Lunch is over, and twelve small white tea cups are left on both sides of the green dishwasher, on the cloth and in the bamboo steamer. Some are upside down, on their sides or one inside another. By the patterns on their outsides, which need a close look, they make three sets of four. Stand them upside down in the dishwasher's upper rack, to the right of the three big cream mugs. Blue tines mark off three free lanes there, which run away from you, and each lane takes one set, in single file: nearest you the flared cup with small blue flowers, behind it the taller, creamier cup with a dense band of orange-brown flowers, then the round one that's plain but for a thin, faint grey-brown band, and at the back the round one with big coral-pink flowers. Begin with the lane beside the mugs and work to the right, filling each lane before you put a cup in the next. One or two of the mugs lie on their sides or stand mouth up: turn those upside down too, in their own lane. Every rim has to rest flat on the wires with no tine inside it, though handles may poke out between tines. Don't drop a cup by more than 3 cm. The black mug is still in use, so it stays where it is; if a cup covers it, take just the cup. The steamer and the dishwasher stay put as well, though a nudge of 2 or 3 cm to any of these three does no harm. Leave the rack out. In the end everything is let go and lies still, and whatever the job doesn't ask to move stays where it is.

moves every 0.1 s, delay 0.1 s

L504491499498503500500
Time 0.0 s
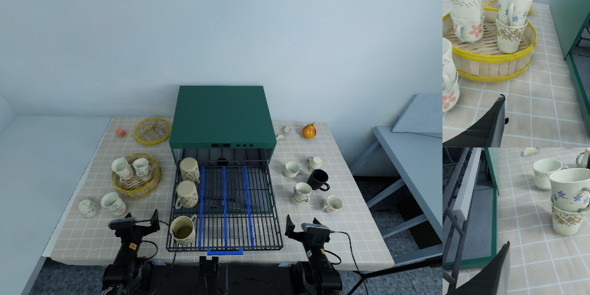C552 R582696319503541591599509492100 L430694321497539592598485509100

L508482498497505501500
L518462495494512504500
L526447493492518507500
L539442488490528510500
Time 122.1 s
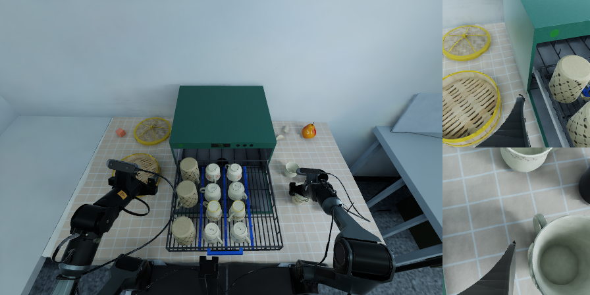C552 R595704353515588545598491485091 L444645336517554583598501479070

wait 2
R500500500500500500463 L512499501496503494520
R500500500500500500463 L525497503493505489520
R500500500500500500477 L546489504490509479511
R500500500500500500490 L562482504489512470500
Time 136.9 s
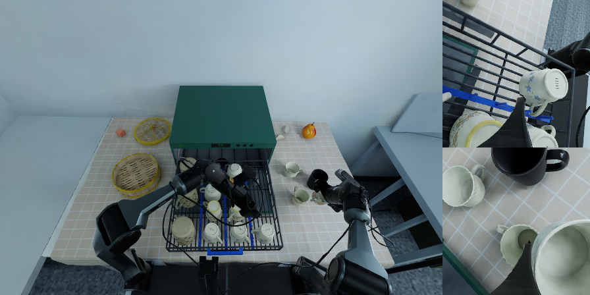C552 R605687340508590544567527431067 L532665315567571480528451417069

R426456505519486518490 L483473517465463493500
R426456503519485519490 L482473517465465492500
R426455501519484520490 L481473517464466491500
R428452498519484520490 L481472517464467490500
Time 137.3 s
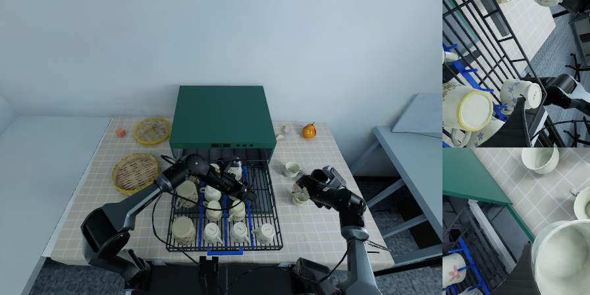C552 R578673341481576562568556452067 L526655322580559487552422465069

R430449497519484521490 L480472517463467489500
R431446493518483522490 L479472517463468488500
R432444490518483523490 L478472517462469486500
R433445491514483526490 L477474517462470485500
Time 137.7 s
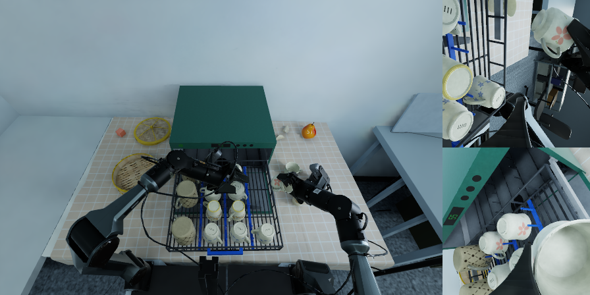C552 R558661340457560567561574473067 L521647328588548496548413511069

R434447492511484528490 L477475518461471484500
R436450497507486528490 L479479516462474485500
R439452502504488528490 L480483514463477485500
R454462509502493522490 L484486509471482487500
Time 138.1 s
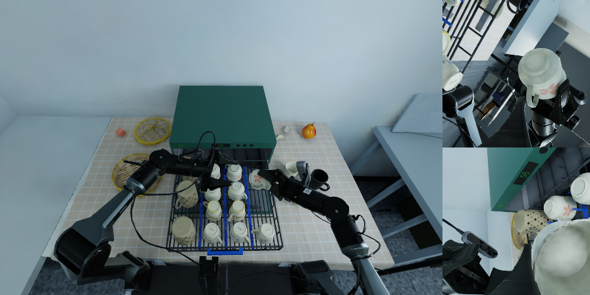C552 R533646336428535560538592492067 L513639335594533510520425563069

R467472513500497516490 L487488506478487489500
R483481511501500509490 L492492503488492493500
R492487508501501505490 L496495500494496497500
R497487505503501503490 L498498499
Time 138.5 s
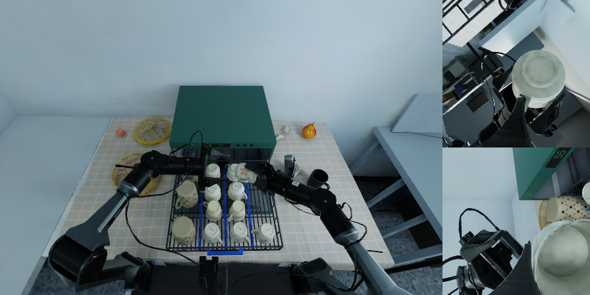C552 R525643339423528557527596490067 L510636338595528516506437577069

R498488504503501503490
R498488504502501503490
R499489504502500502490
R499491503
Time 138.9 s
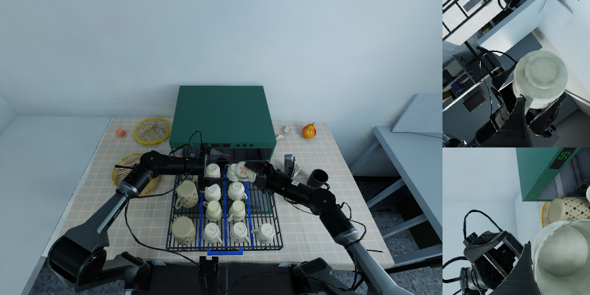C552 R525641340423526558526596491067 L510636337595528516505438578069

R499494501
R499498500
hold
hold
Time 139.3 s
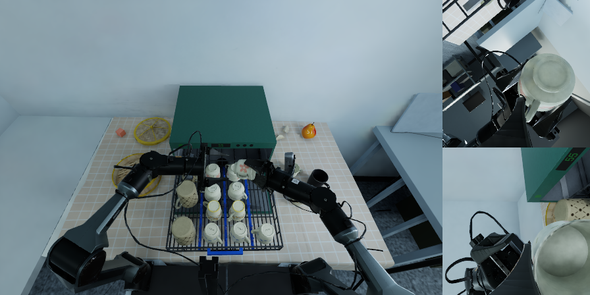C552 R525640340422525558525596492067 L510636337595527516505438578069

hold
hold
L510504501500501500523
L519507502499502500523
L530510504499502500512
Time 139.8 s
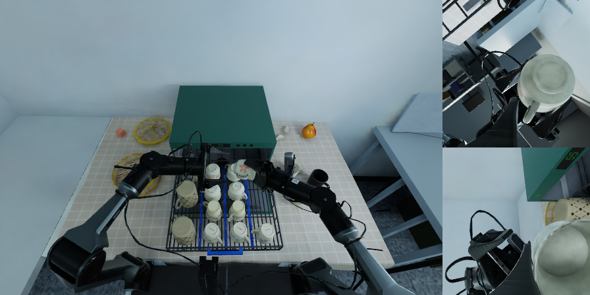C552 R525640340422525557525596492067 L510636337595528516505438578085

L537512505
L536508506
L533505506
L521500506502498498500
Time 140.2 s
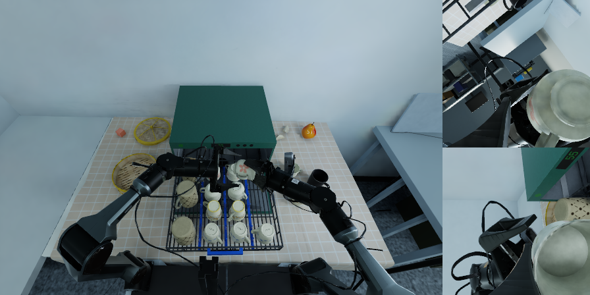C552 R525640340422525557525596492067 L520641338595529514507439579091

L511497505502498498500
L504495504502498498500
L503496502
L503497500
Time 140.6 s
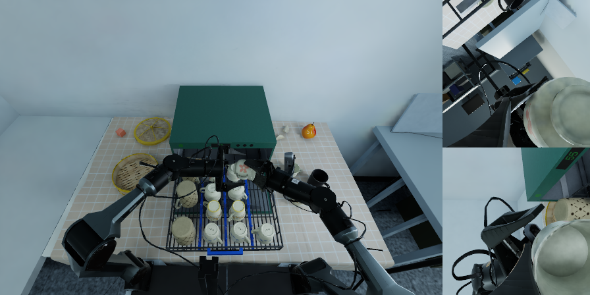C552 R525640340422525557525596492067 L523642340594528517504438579091

L503497499
L504497499
L503498499
L502498500
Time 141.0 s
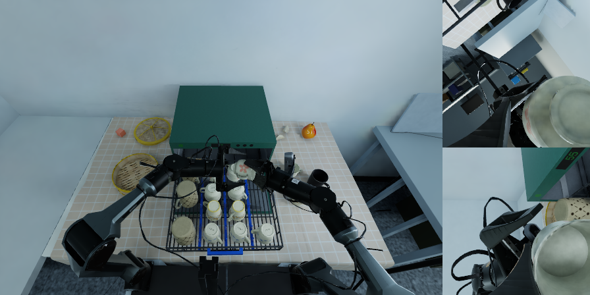C552 R525640340422525557525596492067 L524641339595528517504438578091

hold
hold
L501500501500500500460
L500500501500500500460
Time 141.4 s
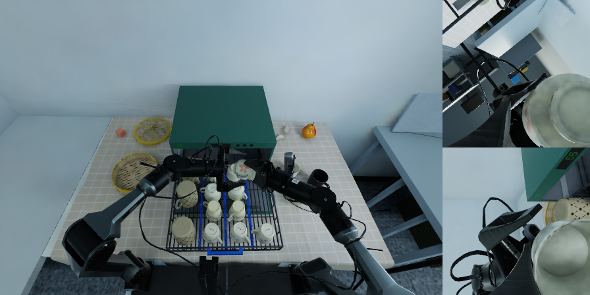C552 R525640340422525557525596492067 L524641339595527517504438578078

L500500501499500500473
L500500501499500500487
L500500501500500500487
L499500501500500500487
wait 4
R500500499500500500522
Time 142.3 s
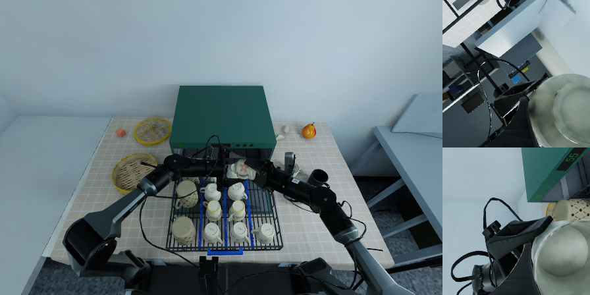C552 R525640340422525558525596492067 L524641339595527516504438578064

R500500500500500500522
R500500500500500500515
L500498499
L500498499
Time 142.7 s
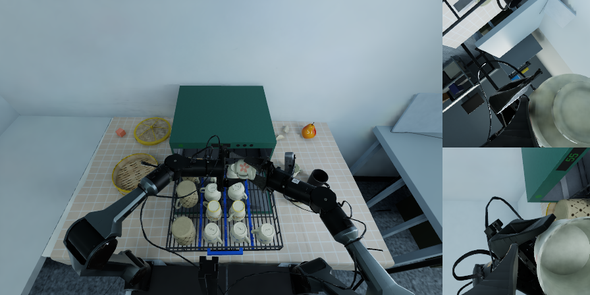C552 R525640340422525558525596492087 L525642340595528516505438578064

L500498499
L500498499
R506500495 L500498499
R513500489500500499500 L500498499
R522499483501500498500
R528500479500500496500
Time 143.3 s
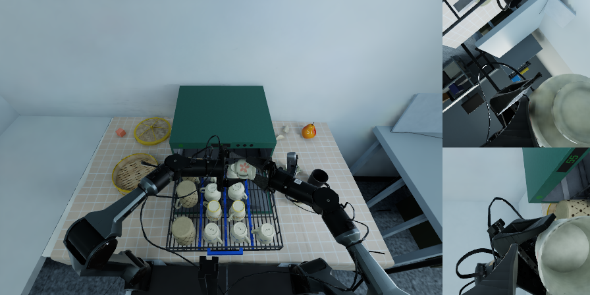C552 R528638338422524558525597493088 L525642340595528516505438578064

R530509490502498488500
R530517501503496480500
R532528517507492469500
R535536528510489461500
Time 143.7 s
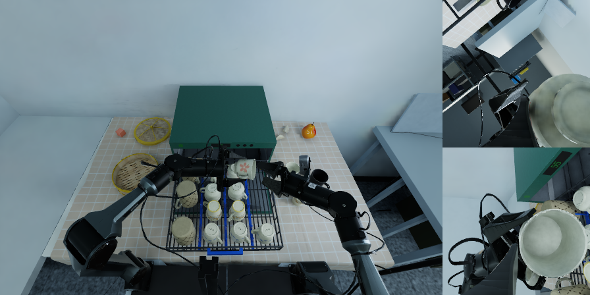C552 R537640336425535556541591498088 L525641339595528517504438578064

R541545539510486457500
R546548543509483456500
R550547544507481457500 L502504499505504504490
R552548544505479459500 L505509498510507507490
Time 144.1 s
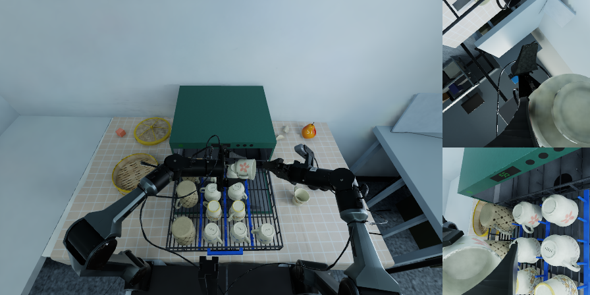C552 R551655350439563548577562515088 L524641340595527517505437578064

R553545543504478462500 L512518503522512514490
R555545542502478464500 L517527507530517520490
R556546541500478466500 L521534512537520524490
R558546540499477468500 L521537514541522525490
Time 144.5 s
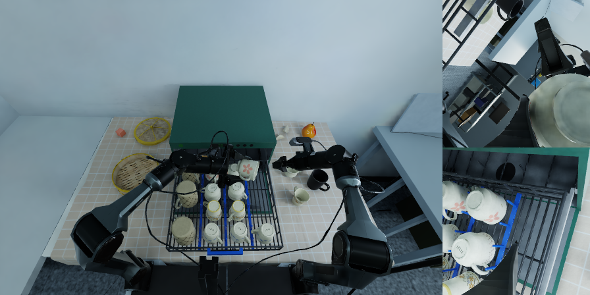C552 R568670364458583537588528538088 L529645342591538513526420554064

R557547538498477470500 L520538517543523526490
R557548537497477471500 L519538519543524526490
R551548535496477475500 L518537522543525526490
R547547534496478478500 L517536523542525526490
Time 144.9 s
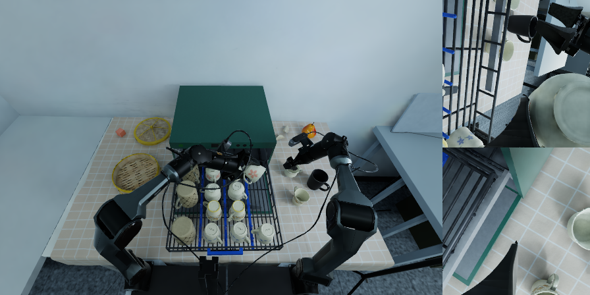C552 R583683376475593527582505557088 L534654347584553513552415510064

R536537526496483483500 L516535525542526526490
R528528518497488487500 L515535526542526526490
R517515509498493493500 L514533527542527527490
R510507503499497496500 L514532528541527528490
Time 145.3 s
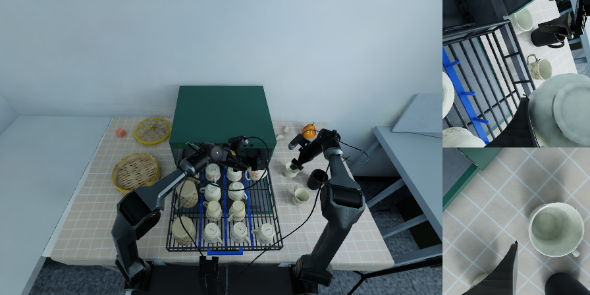C552 R593695384487597520570495572088 L540665355572567518567439458064

R506502500 L514529528539526527490
R505501499 L513527527537525526490
R505501499 L511522520528520521490
R505501499 L509516514521516516490
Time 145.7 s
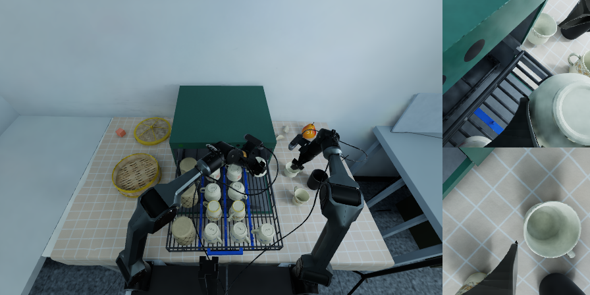C552 R594696385488597519568494573088 L544674365559575531558487420064

R504501499 L506510508512509509490
R503500499 L503506503506505505490
L502503501503502503490
L502503500502502502490
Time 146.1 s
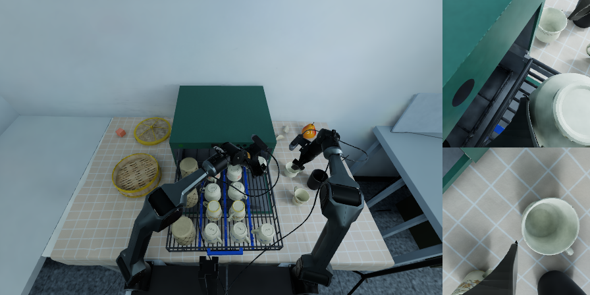C552 R595696385489597519568493573088 L545676366556576533553498415064

L502504500
L502504500
L502504500
L502502500
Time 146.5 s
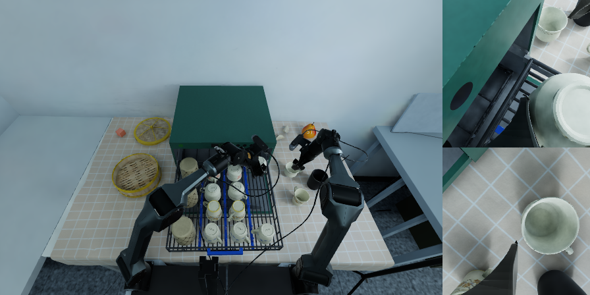C552 R595696385489598519568493573088 L545677366555576533552500415064

hold
hold
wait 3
R494510502499499501507 L498507503499501499490
R488519504498499503507 L497514506499503499490
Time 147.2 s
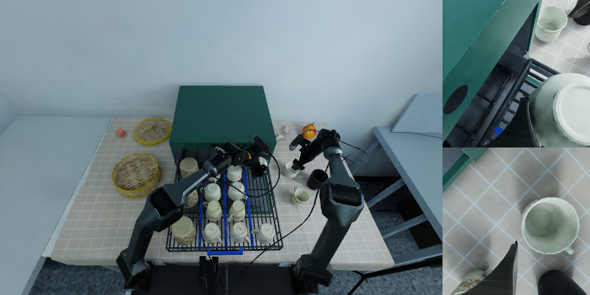C552 R595696385489598519568494573089 L546677366555576533551500414064

R486534505496499503500 L497525506498504499490
R486545505495499503500 L497534505498505500490
R487545506497499502500 L498534503498503500490
R488540505 L499530502
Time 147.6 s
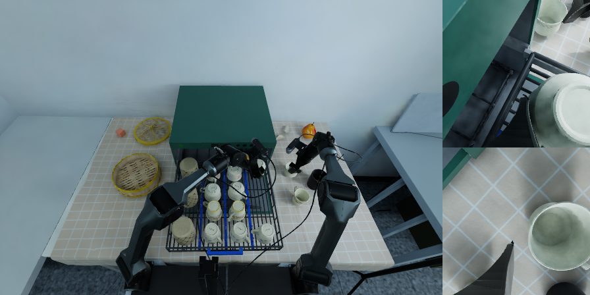C552 R593708385487598513568499573094 L545685367557577529546500411064

R496525504500500500500 L501519498499501500490
R502514502 L503511495500502500490
R502507501 L502506495
R500504501 L502504496
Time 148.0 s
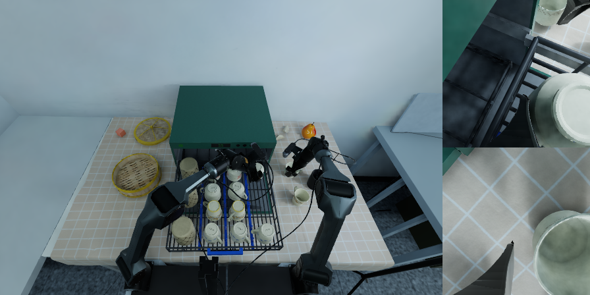C552 R593714386487598513568500573094 L545690367557577529544501410064

R499504500 L501502497
R499504500 L501501498
R499504500 L501501498
R499504501 L501501498
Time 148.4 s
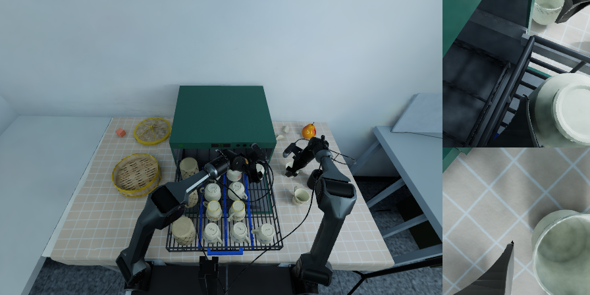C552 R593714386487598513568499573094 L545690367557577528543501410064

R499503501 L500501498
R499502500
hold
L500498500
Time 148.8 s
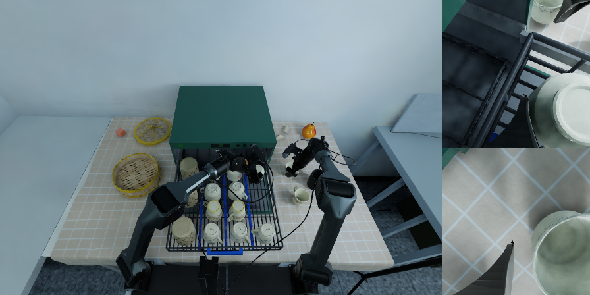C552 R593715386487598513568499574094 L545691366557577528544500410064

L500498500
L500498500
hold
hold
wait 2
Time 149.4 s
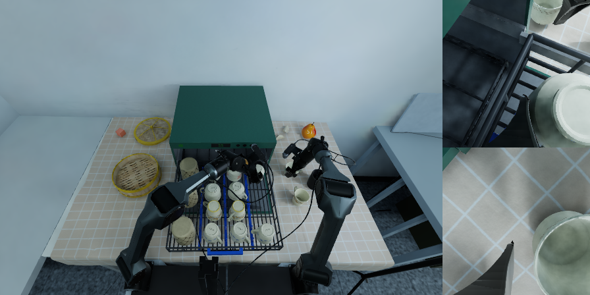C552 R593715386487598513568500574094 L545691366557577528544500410064

hold
R500500500500500499463 L500500500500500500514
R500499500500500499463 L500500500500500500512
R500499500500500499477 L500500500500500500509
R500500500500500499489 L500502500
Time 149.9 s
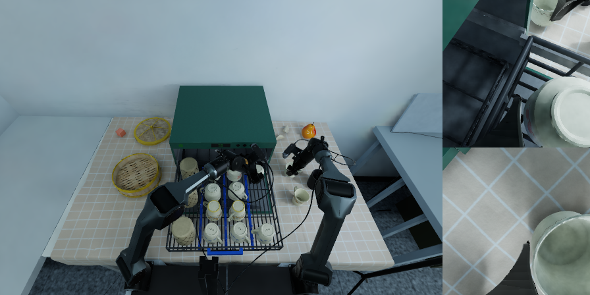C552 R593715386487598513568499574069 L545690366558577528544500410074

R500500500500500499489 L500503500
R500500500500500500489 L500503500
L493493499499499500500
L485483498
R500488501 L473471494495496498500
R500476501501499500490 L463464491492493497500
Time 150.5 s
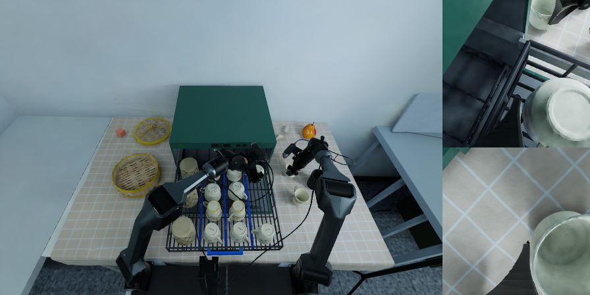C552 R593715386487598513568499574069 L543684365559576529544500410074

R492458499503499501490 L452461494484485492500
R485443497505499503490 L446461496478478488500
R477433486506500506490 L443464497471471483500
R470430476507500509490 L443467496467468481500
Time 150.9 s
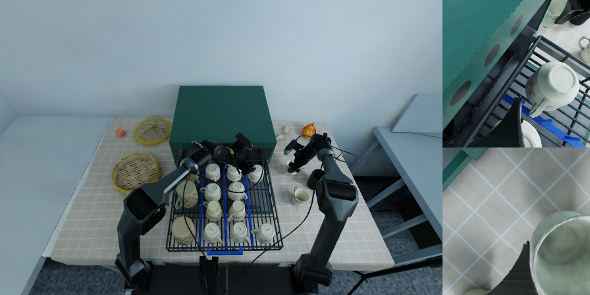C552 R591702385486598516567497574069 L528669365562573528560477424074

R459432466508500513490 L445470492465468479500
R452436460509499516490 L448472489464469477500
R444442458509498520490 L451473485463470476500
R439445457509497522490 L454473483463470475500
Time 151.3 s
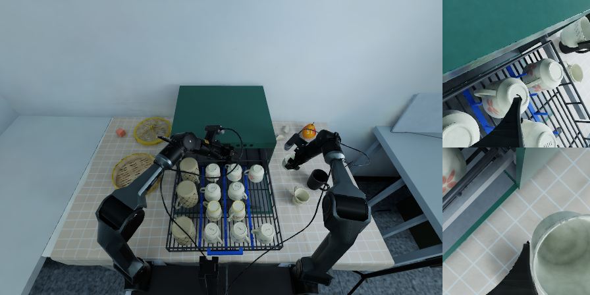C552 R577682374473593526567499574069 L511657364570566526571439465074

R435448459508495524490 L457474481463472474500
R432450460508494525490 L460474479464473473500
R429452461506493527490 L463475477464474472500
R428453461505491528490 L465475477464475471500
